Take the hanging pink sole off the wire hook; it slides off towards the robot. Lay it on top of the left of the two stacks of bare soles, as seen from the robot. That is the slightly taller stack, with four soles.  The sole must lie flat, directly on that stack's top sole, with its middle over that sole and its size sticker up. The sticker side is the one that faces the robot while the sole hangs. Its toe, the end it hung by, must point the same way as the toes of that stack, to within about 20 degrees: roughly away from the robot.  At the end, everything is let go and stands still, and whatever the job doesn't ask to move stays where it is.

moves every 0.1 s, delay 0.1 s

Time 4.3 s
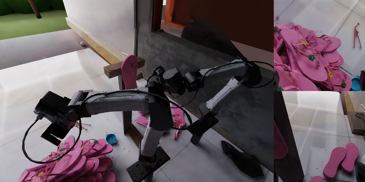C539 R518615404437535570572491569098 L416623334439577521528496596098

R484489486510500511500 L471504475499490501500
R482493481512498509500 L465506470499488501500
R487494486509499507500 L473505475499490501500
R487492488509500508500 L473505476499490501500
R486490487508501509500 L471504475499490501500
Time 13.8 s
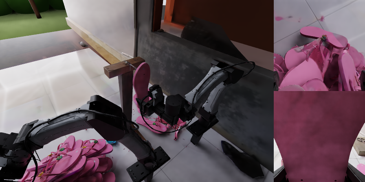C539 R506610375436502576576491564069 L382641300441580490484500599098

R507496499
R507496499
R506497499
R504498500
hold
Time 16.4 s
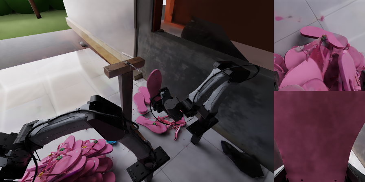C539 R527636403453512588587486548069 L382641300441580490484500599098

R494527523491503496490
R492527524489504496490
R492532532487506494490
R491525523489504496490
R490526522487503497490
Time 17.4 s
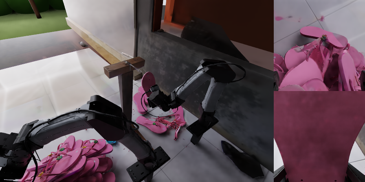C539 R525658427472545585590482539069 L382641300441580490484500599098

R490533526481503497490
R489534527479503497490
R490529524481503498490
R489531525480503498490
R489533525478503498490
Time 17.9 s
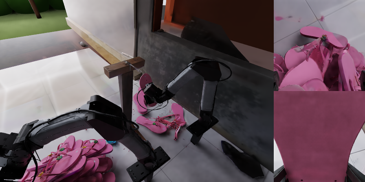C539 R523668437479562576591485538069 L382641300441580490484500599098

R491529522481503499490
R492530523479503499490
R491532523477502499490
R490527519480502499490
R492529521479502499490
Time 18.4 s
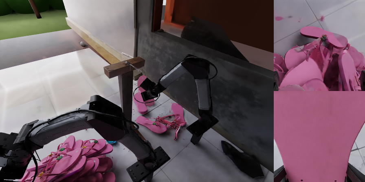C539 R519677448483578560593492536069 L382641300441580490484500599098

R491532520476502499490
R487535524472503499490
R489537525470504498490
R491538516469504496490
R492540507469504494490
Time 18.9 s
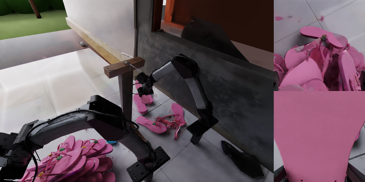C539 R512686462485592536595503532069 L382641300441580490484500599098

R495544495470504491490
R499546487471505489490
R506547482476506488490
R510544482481506489490
R512538483486506491490
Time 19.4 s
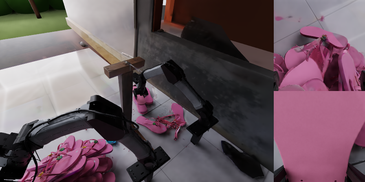C539 R506700463493599512596503529069 L382641300441580490484500599098

R511532487490505493490
R508527492493504496490
R506524496495503498490
R505522498496503498490
R504518499497503499490
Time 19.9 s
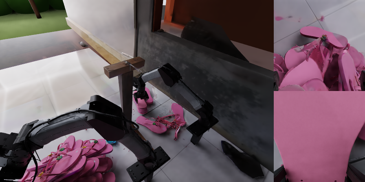C539 R508707460499600505596500527069 L382641300441580490484500599098

R503518500497503499490
R503518500497503500490
R503521500497503500490
R503519499497503499490
R503518498497503499490
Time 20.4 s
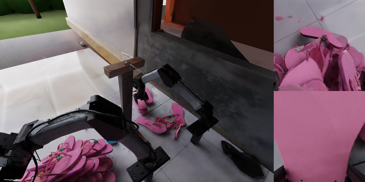C539 R508710460499600505596500527069 L382641300441580490484500599098

R503517499497503499490
R503515500498503500490
R503514500498503500490
R503513500498503500490
R505513499497503499490
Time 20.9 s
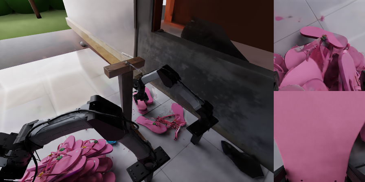C539 R508711460498600506596500527069 L382641300441580490484500599098

R506513498497503499490
R506513497497503498490
R504512497497502499490
R503508498
R501502499
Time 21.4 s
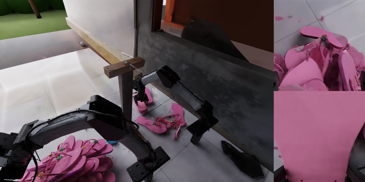C539 R508714460499600504597500526069 L382641300441580490484500599098

R501501499
R502501500
R502501499
R502501499
R502501500
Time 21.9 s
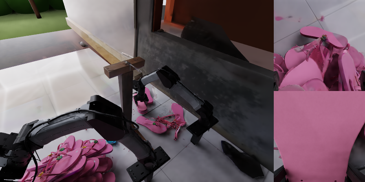C539 R508714460499600504597500525069 L382641300441580490484500599098

R502501500
R502501499
R502501499
R502501499
R502501499500500499523
R502501499500500499523
R502501499500500499518
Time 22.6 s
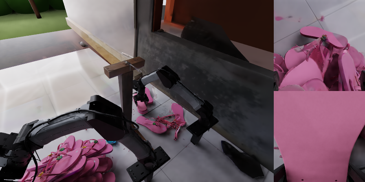C539 R508714459499600503597501525090 L382641300441580490484500599098

hold
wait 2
R500490501
R500481501
R501463500
R501445500
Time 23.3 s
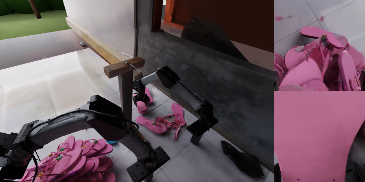C539 R509714458501600501597499525091 L382641300441580490484500599098

R501426500
R501415501503500503500
R503424498503500503500
R507440494
R508464493
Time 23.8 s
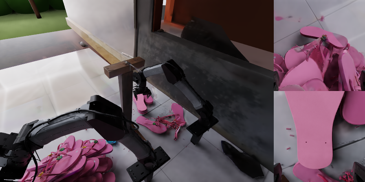C539 R511690457499600503597500525091 L382641300441580490484500599098

R506479496
R502486499
R500486501
R499486502
R498486502
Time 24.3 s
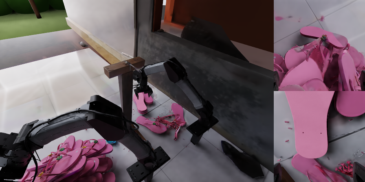C539 R513689456501600501597499525091 L382641300441580490484500599098

R498486502502500502500
R497487503503500502500
R498491502
R500498501
R500502500
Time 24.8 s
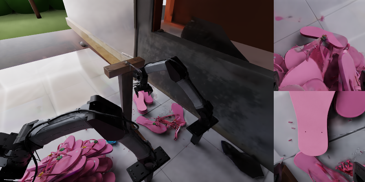C539 R512685456499600503597500525091 L382641300441580490484500599098

R500503500
R499502501
R499502501
R498502500
R498502500
R498502500
R499502500
R499502500
R500502500
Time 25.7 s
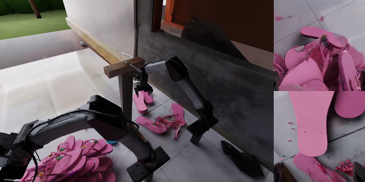C539 R512685456499600503597500525091 L382641300441580490484500599098

hold
hold
hold
hold
hold
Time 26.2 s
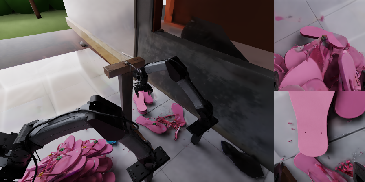C539 R512685456499600503597500525091 L382641300441580490484500599098

hold
hold
hold
hold
hold
